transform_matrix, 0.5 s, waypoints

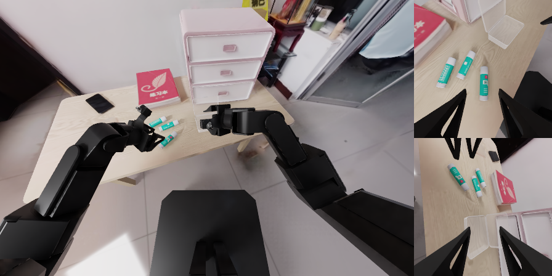R 508 17 127, 49 68 -55, 70 6 71, 54. L 459 215 90, 52 -40 -75, -62 -79 -1, 59. Base. Camera 217 23 483, 50 -1 -87, -1 -100 1
right matrix: -0.515 0.700 0.494 0.508 0.733 0.062 0.677 0.017 0.443 0.711 -0.546 0.127; gripper: 0.054
left matrix: 0.590 -0.618 0.520 0.459 -0.470 -0.786 -0.401 0.215 0.656 -0.008 -0.754 0.090; gripper: 0.059
base: 0.000 0.000 0.000

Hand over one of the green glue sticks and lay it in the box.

right matrix: -0.571 0.654 0.495 0.513 0.722 0.114 0.682 0.034 0.390 0.747 -0.538 0.122; gripper: 0.055
left matrix: 0.594 -0.614 0.521 0.459 -0.469 -0.790 -0.396 0.217 0.654 -0.009 -0.756 0.081; gripper: 0.060
